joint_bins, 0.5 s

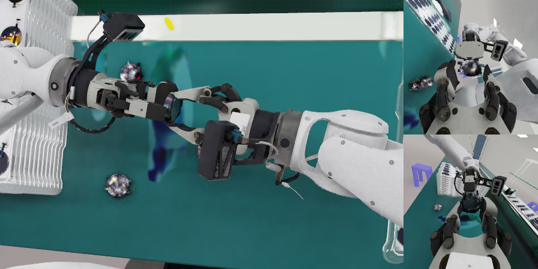R joints -27 -28 -6 -110 -61 -8 -31, 327 -16 250, 20 98 -1, 92 -18 36, 42. L joints 43 -50 -25 -85 -41 -35 -56, 329 -2 250, -20 -98 0, -35 7 93, 55. Camera 199 -178 859, 15 20 -97, 8 -98 -19

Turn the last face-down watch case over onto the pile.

128 128 128 128 128 128 128 0 129 128 127 128 129 128 128 29
